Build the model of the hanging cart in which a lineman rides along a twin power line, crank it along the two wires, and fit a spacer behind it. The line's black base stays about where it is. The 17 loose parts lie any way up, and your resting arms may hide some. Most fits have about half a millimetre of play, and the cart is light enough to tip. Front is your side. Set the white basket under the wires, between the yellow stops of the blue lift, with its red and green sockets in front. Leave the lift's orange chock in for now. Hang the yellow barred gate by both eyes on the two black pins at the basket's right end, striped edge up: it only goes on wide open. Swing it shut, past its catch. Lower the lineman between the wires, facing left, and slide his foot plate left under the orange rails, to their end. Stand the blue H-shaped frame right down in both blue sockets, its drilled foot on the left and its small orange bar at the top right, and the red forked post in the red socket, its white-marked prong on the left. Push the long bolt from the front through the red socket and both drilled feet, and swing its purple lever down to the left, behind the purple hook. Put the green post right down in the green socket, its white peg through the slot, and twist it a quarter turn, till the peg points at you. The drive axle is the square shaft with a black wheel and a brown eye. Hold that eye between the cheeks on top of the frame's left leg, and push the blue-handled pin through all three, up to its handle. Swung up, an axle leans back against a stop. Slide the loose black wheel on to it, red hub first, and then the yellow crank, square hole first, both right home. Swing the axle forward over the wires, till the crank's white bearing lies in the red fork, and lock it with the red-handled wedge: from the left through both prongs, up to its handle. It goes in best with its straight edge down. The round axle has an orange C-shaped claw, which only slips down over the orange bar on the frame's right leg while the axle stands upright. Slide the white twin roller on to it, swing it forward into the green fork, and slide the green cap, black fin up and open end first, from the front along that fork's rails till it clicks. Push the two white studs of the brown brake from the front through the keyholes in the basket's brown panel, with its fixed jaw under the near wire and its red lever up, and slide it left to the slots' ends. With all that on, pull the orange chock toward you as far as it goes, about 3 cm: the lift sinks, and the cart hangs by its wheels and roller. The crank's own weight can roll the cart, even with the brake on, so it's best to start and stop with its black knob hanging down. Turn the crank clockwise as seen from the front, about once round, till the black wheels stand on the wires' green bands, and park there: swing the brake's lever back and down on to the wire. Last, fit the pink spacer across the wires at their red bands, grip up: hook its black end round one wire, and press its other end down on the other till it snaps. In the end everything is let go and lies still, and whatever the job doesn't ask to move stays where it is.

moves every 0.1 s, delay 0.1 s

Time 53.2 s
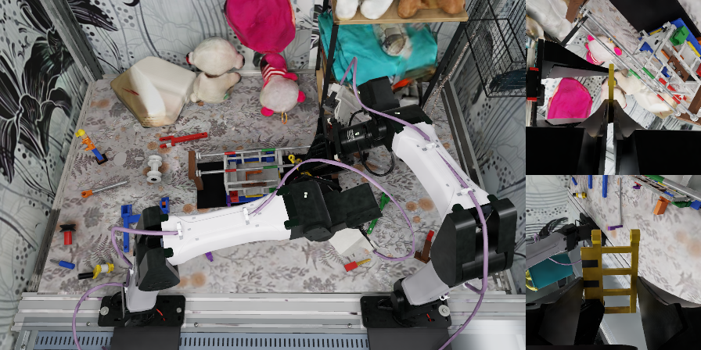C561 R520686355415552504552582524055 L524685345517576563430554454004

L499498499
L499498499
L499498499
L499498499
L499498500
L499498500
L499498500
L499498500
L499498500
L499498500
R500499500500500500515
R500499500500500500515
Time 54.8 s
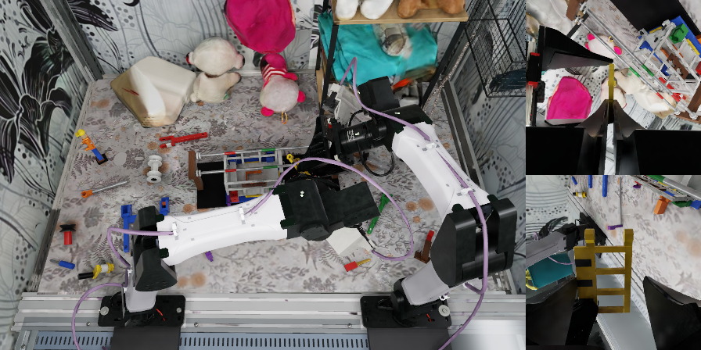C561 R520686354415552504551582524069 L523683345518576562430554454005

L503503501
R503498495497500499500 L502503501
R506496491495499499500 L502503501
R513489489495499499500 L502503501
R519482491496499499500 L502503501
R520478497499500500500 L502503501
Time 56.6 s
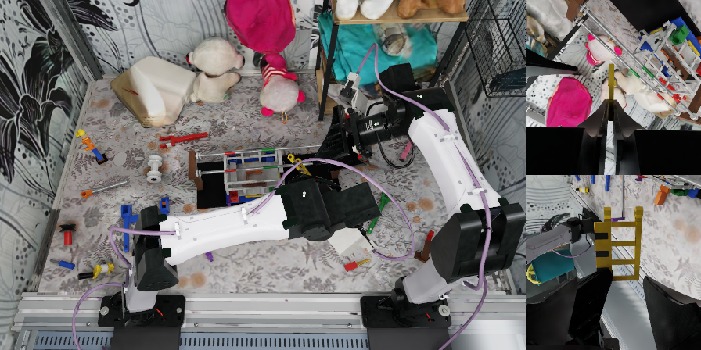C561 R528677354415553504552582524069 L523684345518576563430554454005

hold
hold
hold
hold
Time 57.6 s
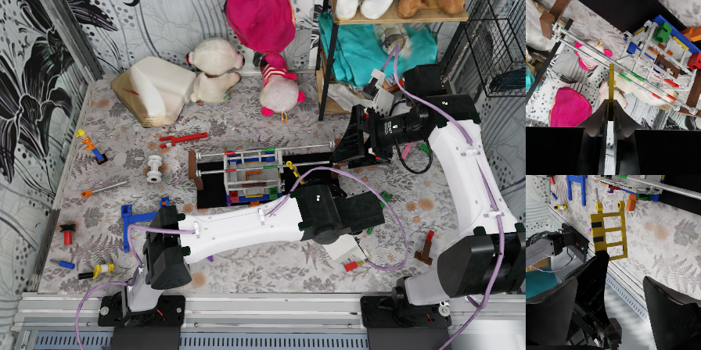C561 R541675354427563525568569525069 L522696345503582558418534455005

R594497483526531460512 L501558501487508524496
R595500487524531461512 L499545505489506517496
R593496491525531463517 L495529507492503512496
R592491495527530464509 L495521508493502508496
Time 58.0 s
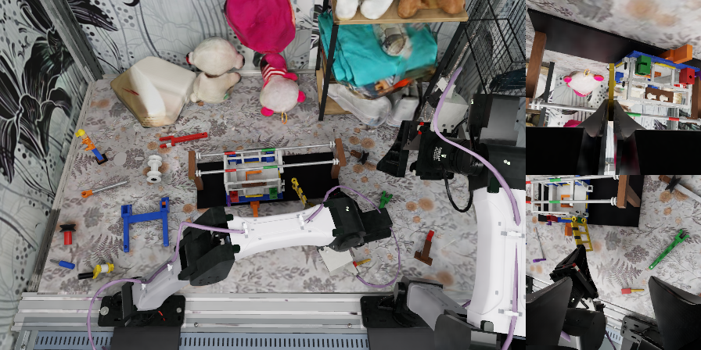C561 R567668347463567564592536515082 L523717345486585550409509459005

R582492496524528469506 L495514506495501506496
R573492496521526473500 L495510503495501504496
R554499498513520481500 L496507501496501503496
R540503498507515487500 L497506500496500503496
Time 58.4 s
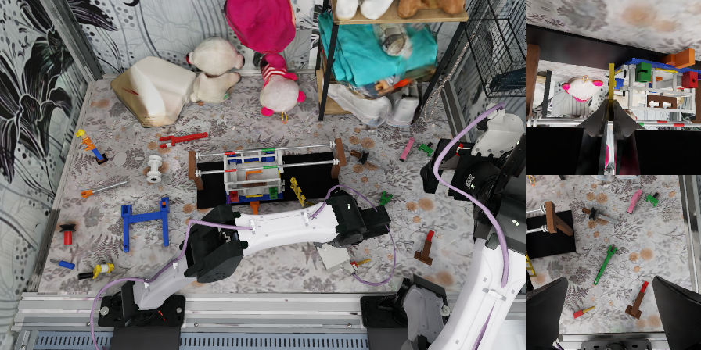C561 R588665341501554584599509493089 L523720348483585549408504460005

R526505503503509492500 L496505499496500503496
R519505505501506494500 L495505499496500503496
R514504506501504495500 L495504499496500503496
R512503505501504495500 L495503499496500502496
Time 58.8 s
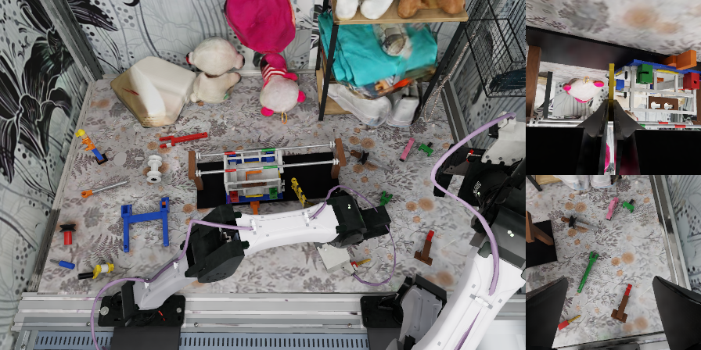C561 R593666340510551585599504486089 L523721348483585549408504460005

R512503505501504496500 L495503499496500502496
R512504505501504496500 L495502499497500502496
R510503504501504497500 L496501499498500502496
R507501503501503498500 L498500499
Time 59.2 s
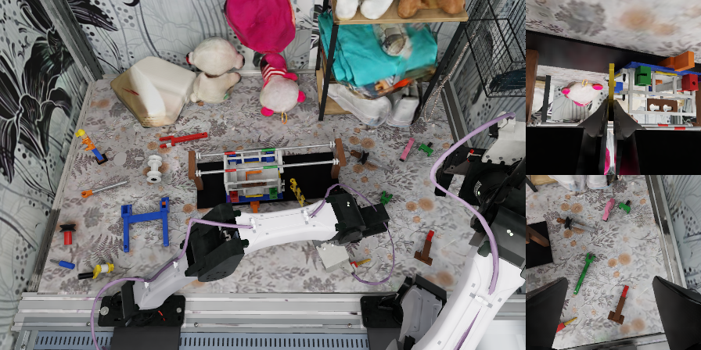C561 R595667341512551585599502485089 L522722348482587547408502460005

R504498502
R502498501
hold
hold
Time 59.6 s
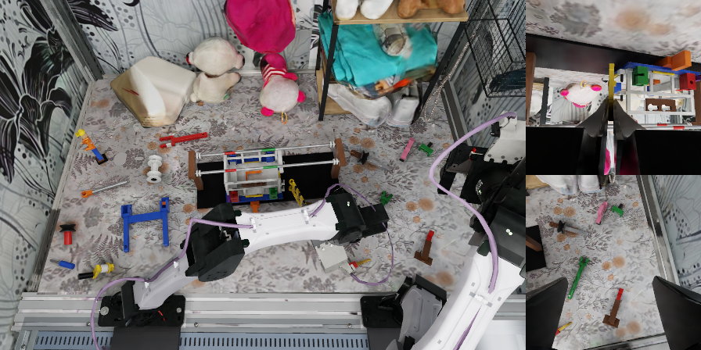C561 R597666341516549586598499483089 L522722348481587546408500460005

R498501500
R498501500
R498501499
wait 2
R498501500
R498501500
L499500500
L499500501
L497500502
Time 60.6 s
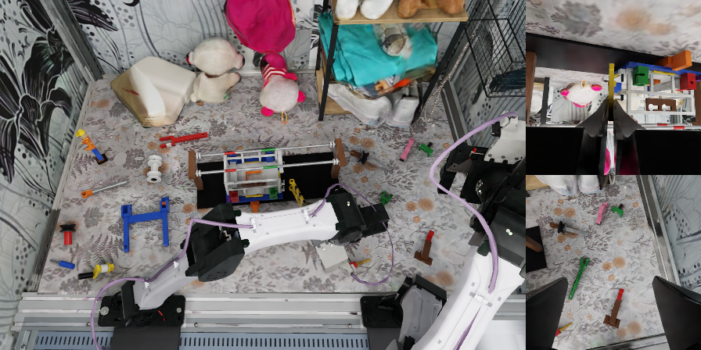C561 R597666341516549586598500482089 L522722348481587546408501460005

L494500504
L492500505
L489500506
L489496506
L490492506
L491487506502501496496
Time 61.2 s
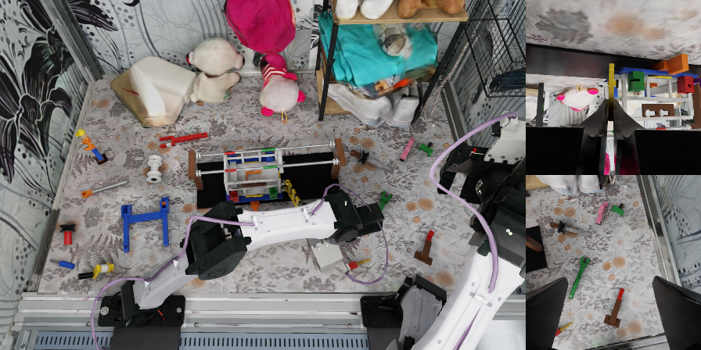C561 R597666341515550585598500482089 L519725349477587545409497460005

L492484505502501496496
L493483505502500495496
L492484505501499496496
L493485504501499497496
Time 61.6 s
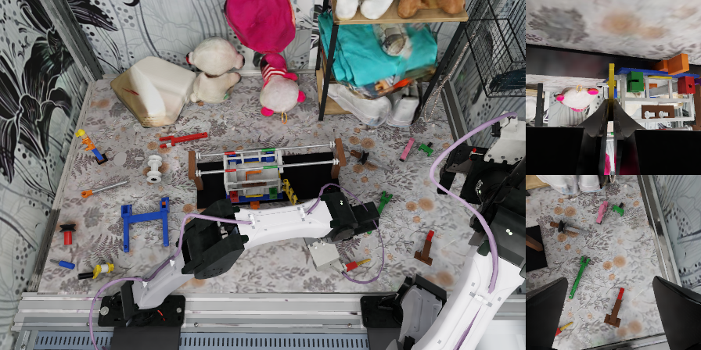C561 R596666341515550585598500482089 L518725350478587545408498461005

L493485503
L493485502
L492485502
L493485502
L493486502
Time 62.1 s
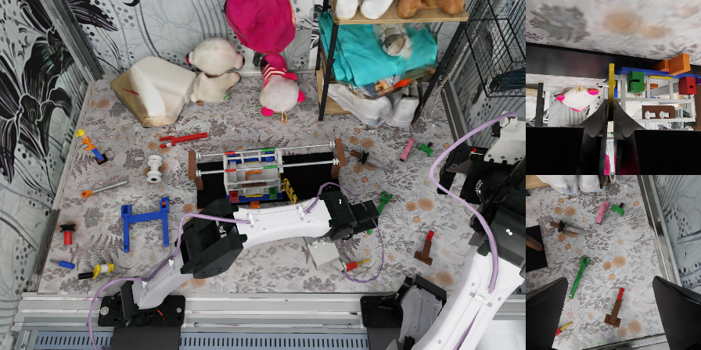C561 R596666341515550585598500482089 L518725350480587545408499461005

L494489502
L494495502
L497501501
L501504498
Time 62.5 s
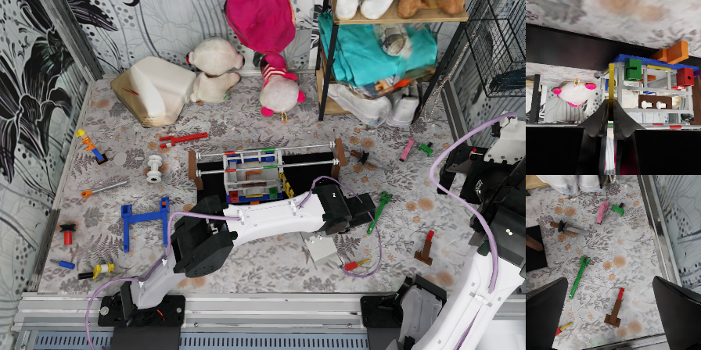C561 R596666341515550585598500482089 L516721351481587545409500460005

L503503497
L503503497
L503503498
L502503499
L502503500
L502503500
L502503500
L502503500
L502503499
L503504498
L503504498
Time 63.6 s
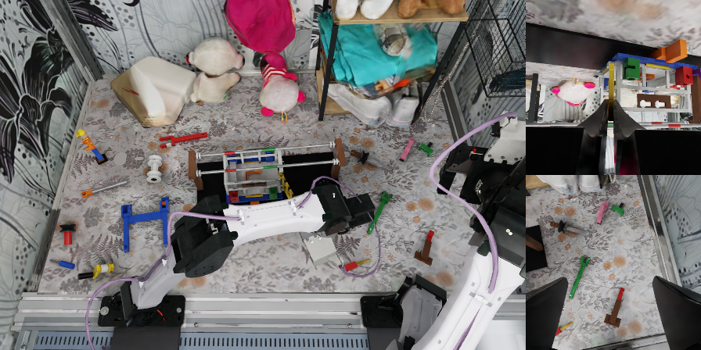C561 R596666341515550585598500482089 L515721351480587546409500459005

L503504497
L503504498
L502504499
L502504499
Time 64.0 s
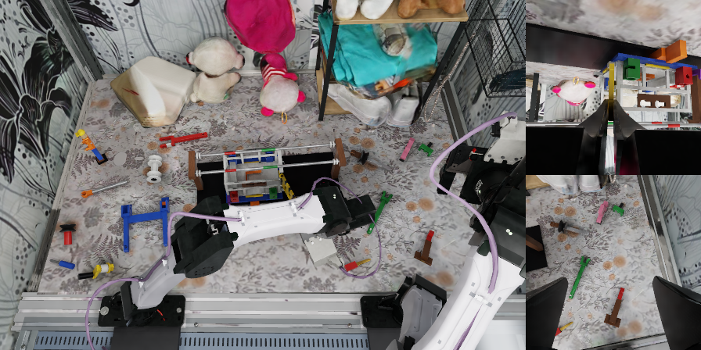C561 R596666341515550585598500482089 L516721351480587546409500459005

L502504499
L502504499
L502503499
L502501499
L502500499
L502499499
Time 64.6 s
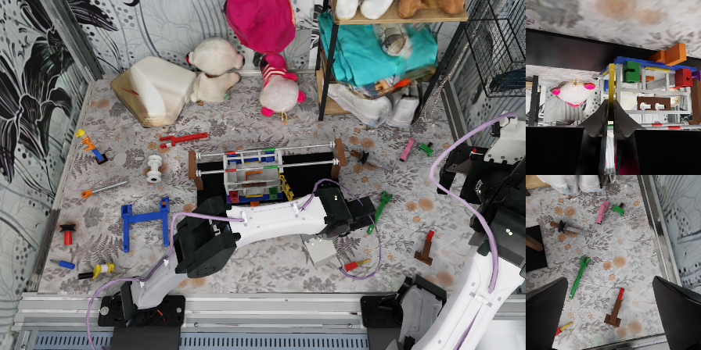C561 R596666341515550585598500482089 L516722351479586546409499459005

L502499500
L502499500
hold
hold
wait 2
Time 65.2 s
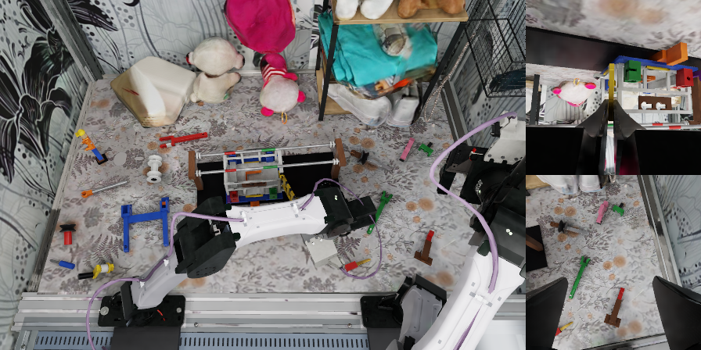C561 R596666341515550585598500482089 L516721351480586546409500459005

hold
L500501500
L500502500
L500503500
L500503500
L500504500
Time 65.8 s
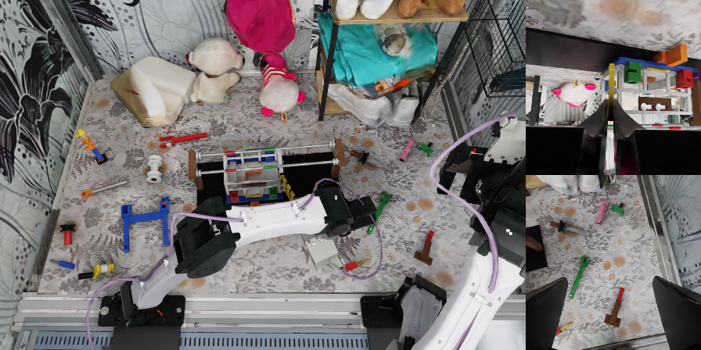C561 R596666341515550585598500482089 L516722351480587546409500459005

L499505500
L499506500
L498506500
L497507500
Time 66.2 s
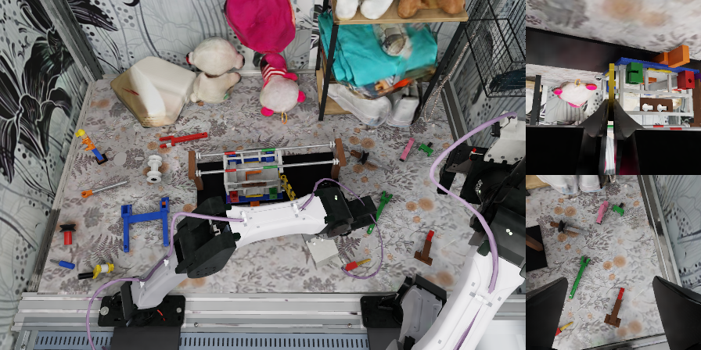C561 R596666341515550585598500482089 L517722351481587546409501459005

L497508499
L496509499
L495509499
L495509499
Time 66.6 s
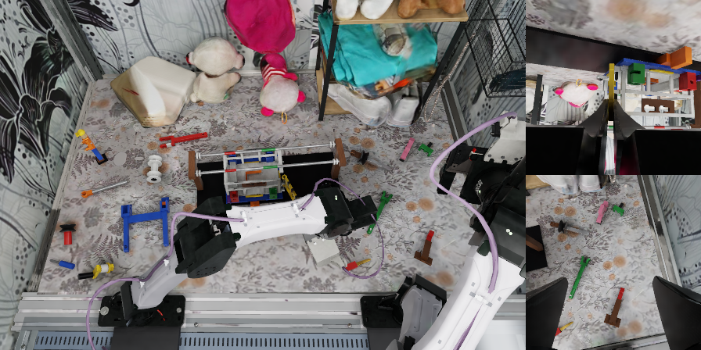C561 R596666341515550585598500482089 L518722351482587546409503459005

L494509498
L493509498
L493509498
L494507498
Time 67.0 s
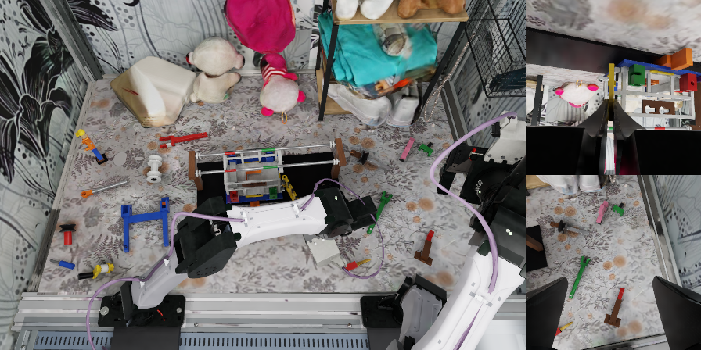C561 R596666341515550585598500482089 L518723351482587547409503460005

L494505498
L493503498
L494503498
L494503497
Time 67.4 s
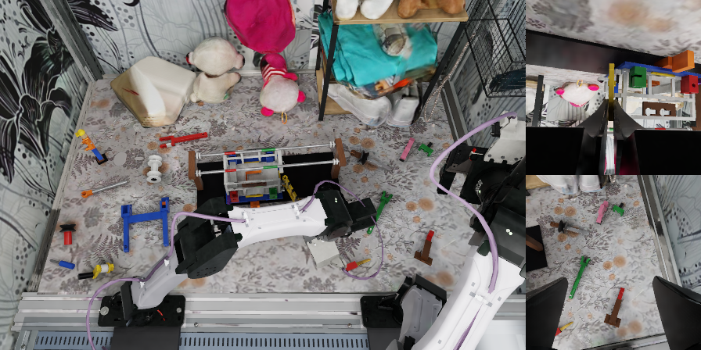C561 R596666341515550585598500482089 L518723351482586548408503460005

L495502497
L495502497
L495501498
L496501498
L496501498
L496501498
L496501498
L496501498
L496501498
L496501498
L496501498
L497501498
L497501498
L496499498
L496498499
L497497499
L497496499
L497496499
L497496499
L497496499
L497496499
L497496499
L498496499
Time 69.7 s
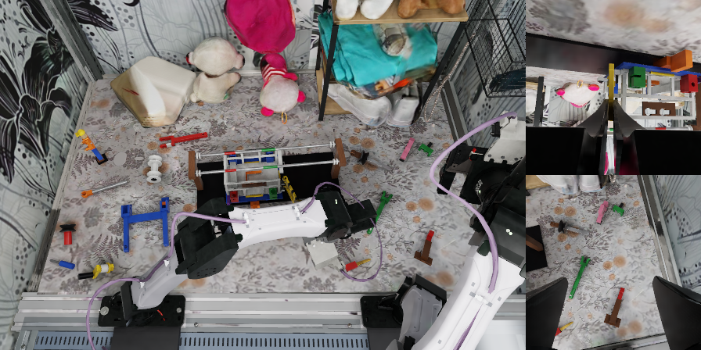C561 R596666341515550585598500482089 L517724351481586547408501461004

L498496499
L498497500
L497497501
L497497501
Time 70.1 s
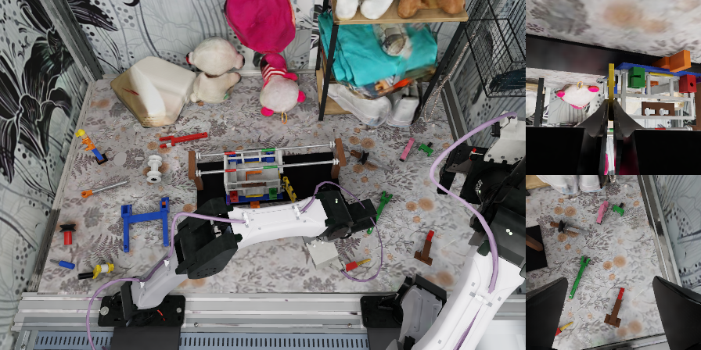C561 R596666341515550585598500482089 L517723350482587546408501461004

L497498501
L498498501
L498498501
L498498501
L498498501
L498498501
L497498501
L498498501
L497498501
L497498501
L498499501
L498499500
L498499500
L498499500
L498499500
L497498500
L495498499
L494496499500499502496
L493495499
L493494499
L492494499
L492494499
L492494499
L493494499
L493494499
L493494499
L493494499
L493494499
L493494499
L493494499
L493494499
L493494499
L493494499
L493494499
L494494499
L495495498499499502496
L498496498
L500497498499499503496
L502499501500500503496
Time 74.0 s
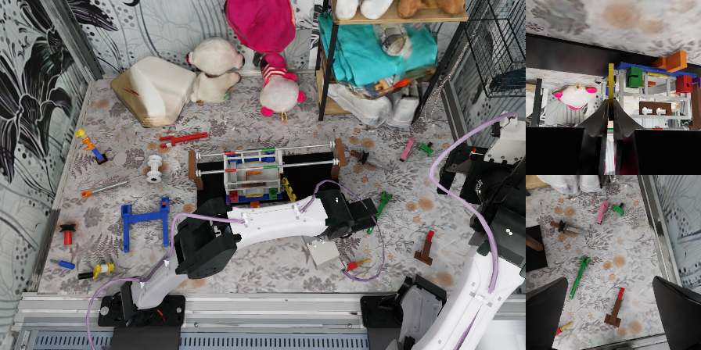C561 R596666341515550585598500482089 L517722349481588544409500459005

L508503505
L509502506
L509500505502502500496
L508499506502503500496
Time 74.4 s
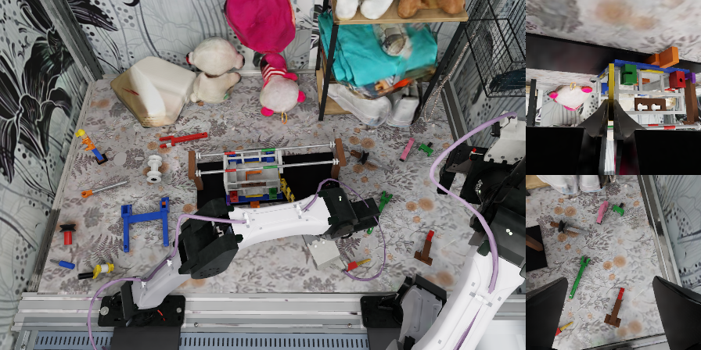C561 R596666341515550585598500482089 L516721348478588542410498457005

L507498507502503499496
L505499507503503499496
L503500507503503499496
L501501507503503499496
L499501507503503499496
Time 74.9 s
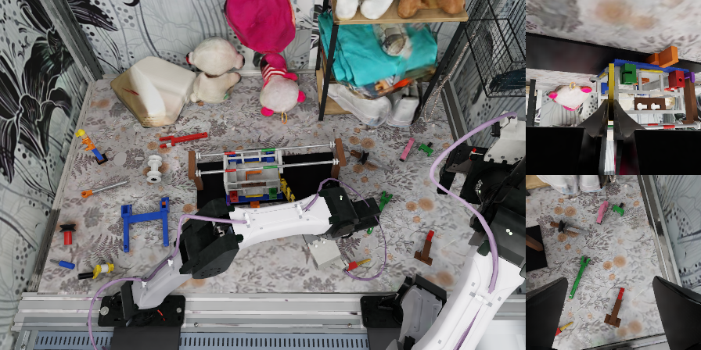C561 R596666341515550585598500482089 L516721348477588542410498457005

L498501506502503500496
L497498506502503500496
L497497506502502500496
L497497506502502500496
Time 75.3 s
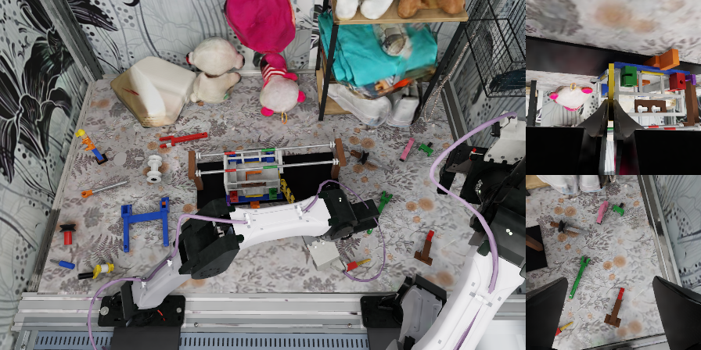C561 R596666341515550585598500482089 L516722348478588543409498458005

L497497506
L497497506
L497497506
L497497506
L498497506
L498497506
L498497506
L497497506
L498497506
L498497506
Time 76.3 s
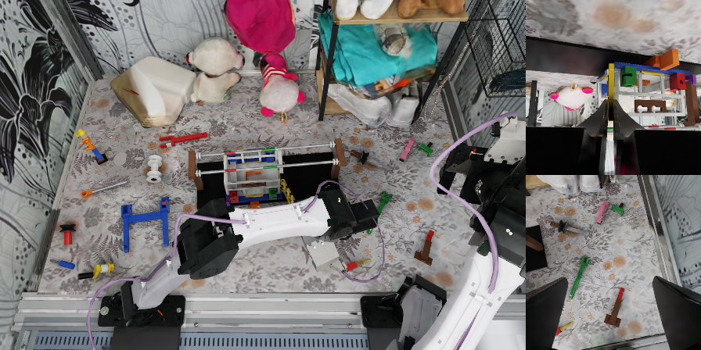C561 R596666341515550585598500482089 L516722348478588543409498458005

L498497506
L498497506
L499497504
L500497502
L500497499
L501497497
L502496497
L504496497
L505496497
L506495497502502500496
L505496498
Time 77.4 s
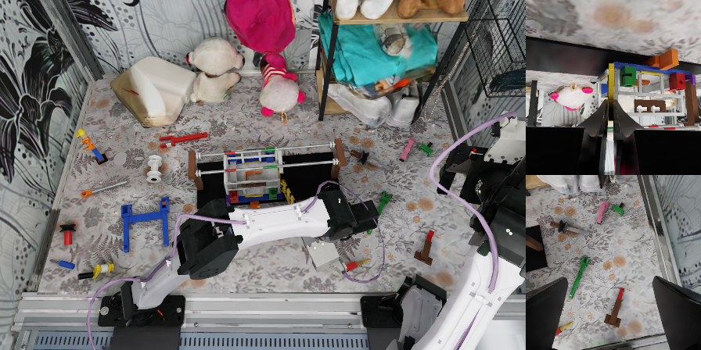C561 R596666341515550585598500482089 L516722348478588543409498458005

L505497499
L506497501
L507497503502502498496
L513498506503503496496
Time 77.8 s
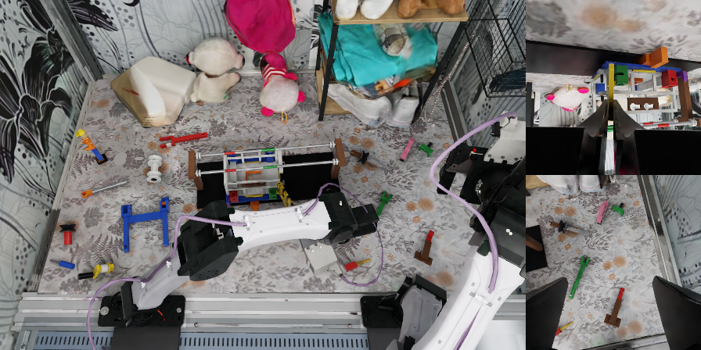C561 R596666341515550585598500482089 L514722346475587542410494457005

L512498506503503496496
L512498505503503496496
L512498505503503496496
L512498505502503496496
L512498505502502496496
L511498505502502496496
L509500504502502496496
L507503502501502497496
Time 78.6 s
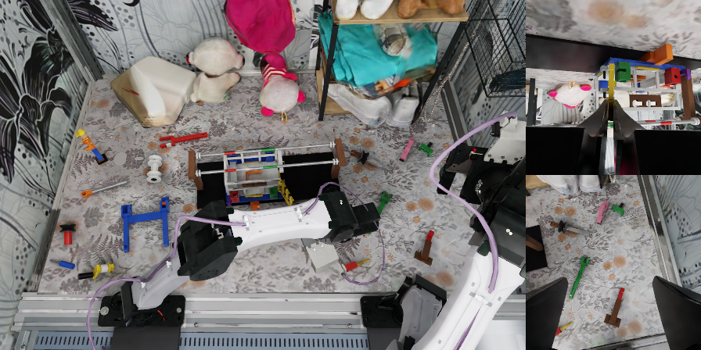C561 R596666341515550585598500482089 L516721347476587544409496458005

L505503501
L502503499
L499504498
L498503498
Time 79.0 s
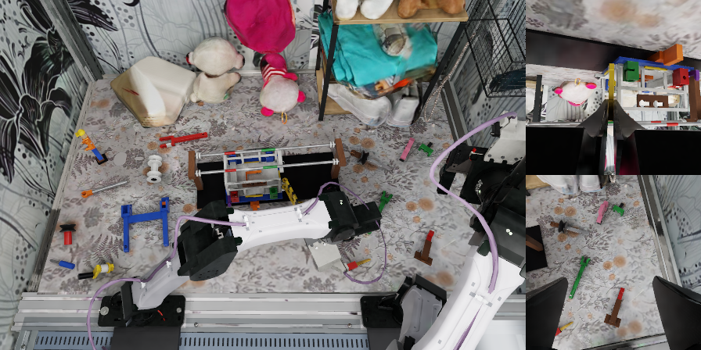C561 R596666341515550585598500482089 L518720348479587546409500459005

L498503497
L497502497
L498501497
L498500498
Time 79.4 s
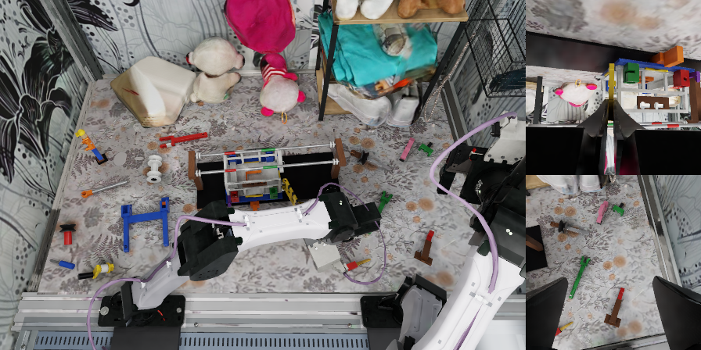C561 R596666341515550585598500482089 L518721348479587546408499460005

L498500498
L499500498
L499500498
L499499498
L499499498
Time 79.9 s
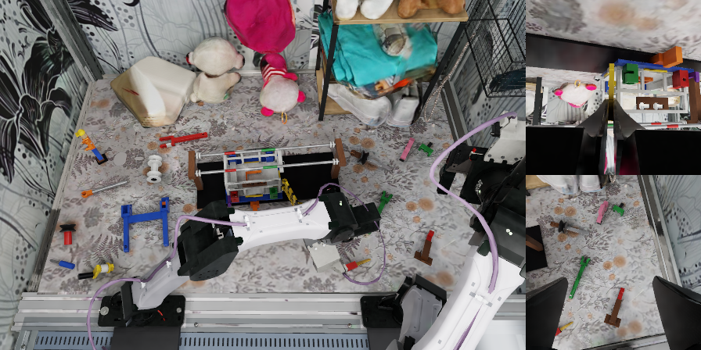C561 R596666341515550585598500482089 L517722348479587545408499460005

hold
hold
hold
L499498499
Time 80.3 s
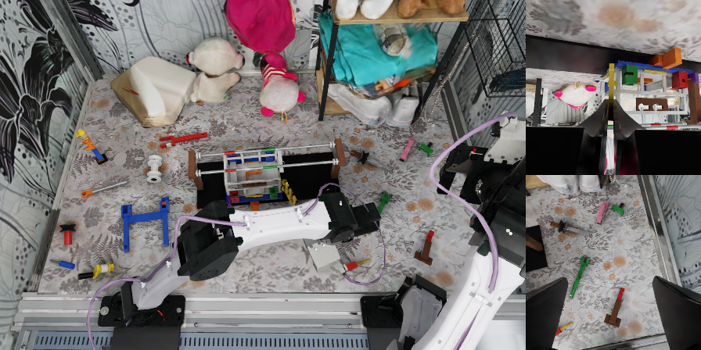C561 R596666341515550585598500482089 L517722347479587545408499460005

L500498500
L500498500
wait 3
R498505499497502503500 L501498498
R495510498493504506500 L502497495500499500496
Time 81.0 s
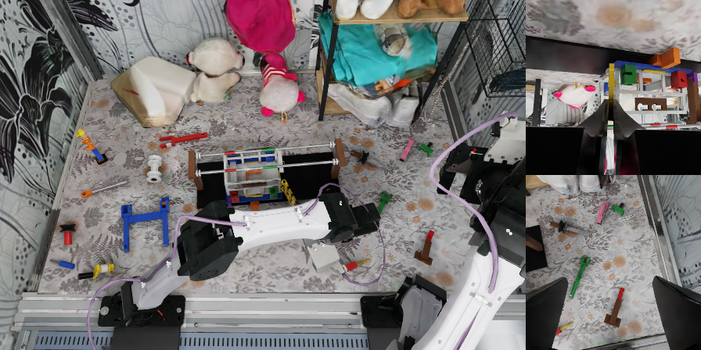C561 R596666341515550585598500482089 L517722347479587544408498460005

R483517500487504510500 L505496490
R474522501481505512500 L508494485
R466521502480504510482 L514488482503501498496
R465520501480505507482 L518485478505504498496
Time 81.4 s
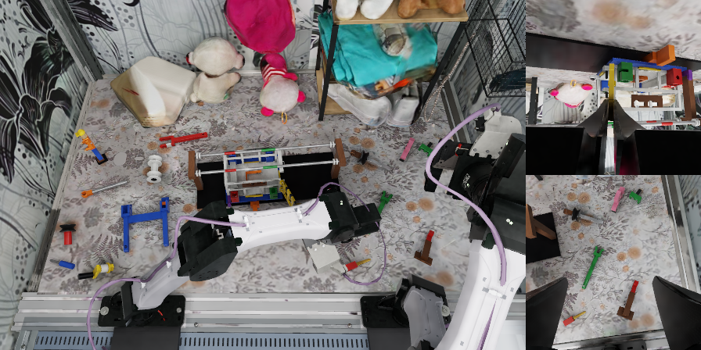C561 R588670344506560580599507488087 L517720346478587544409498458005

R465517499482506503472 L519468470512509495496
R465515498484507500484 L519450467519512491496
R464512497486506497473 L517441465519513488496
R463511496488506494483 L515437466517513486496
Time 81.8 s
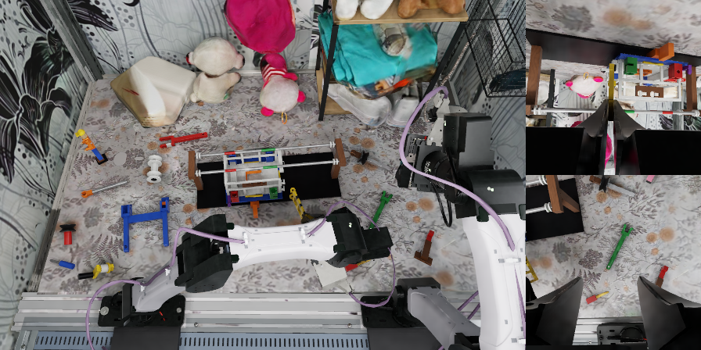C561 R572677346496574567599510495054 L522714336485584552406503467005

R461509494491505491482 L512451477513509487496
R460509494493505489492 L508470486510506492496
R457509492497504486495 L505489496507502496496
R456507492501503484500 L505497501506501498496
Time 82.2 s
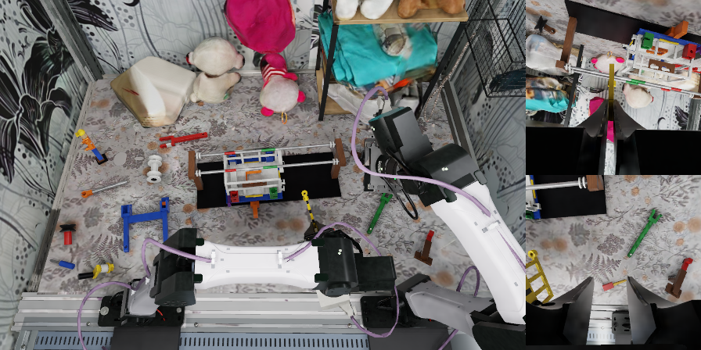C561 R553681345496582558600503503034 L524699326501580560404517478005

R451504489506500484500 L505498502505500498496
R450502487509498484500 L506497502504500498496
R457501484510496486500 L506497502504500497496
R480498491509500489500 L506497502504500497496
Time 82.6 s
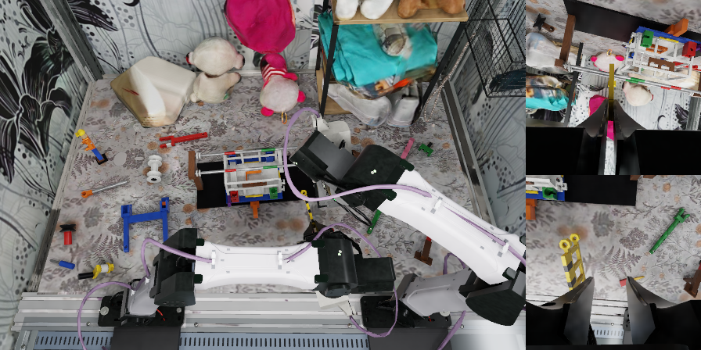C561 R530684339499582557598491516034 L524699326500579561404517478005

R502495499508504493500 L506498502503500498496
R517492507507508495500 L505499501
R518490507506507495500 L504500500
R517491506505506496500 L503501499
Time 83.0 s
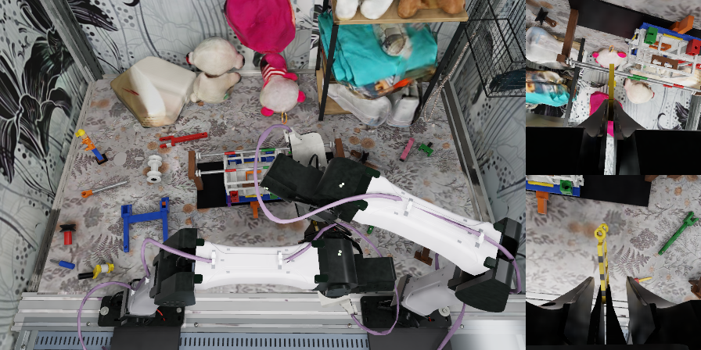C561 R524686336500580560597486519034 L525698327501577564404519479005

R516491506505505496500 L503501499
R514493505504504496500 L503501499
R511495504503503497500 L502501499
R507496502502502498500 L502502500
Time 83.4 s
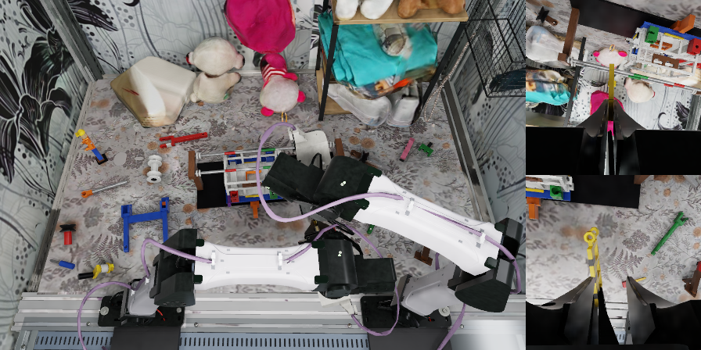C561 R527684337505578562597483515034 L525697327502577564404520479005

R503497501 L501504500
L501504500
L500503500
L500502500
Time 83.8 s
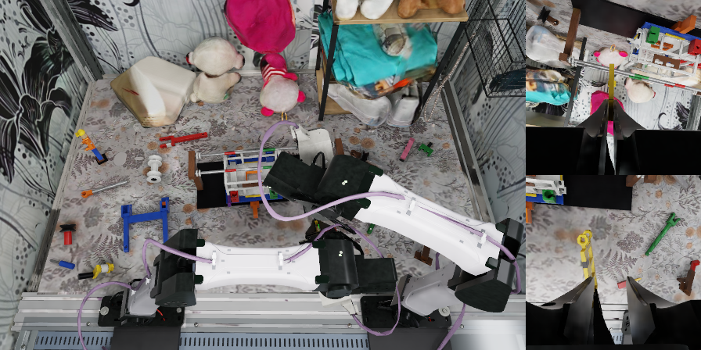C561 R528683338507577563597481513034 L526698327501577564404519479005

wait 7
R492503500501497502500
R484506500501495503500
R475512500502492504490
R469519501501490503490
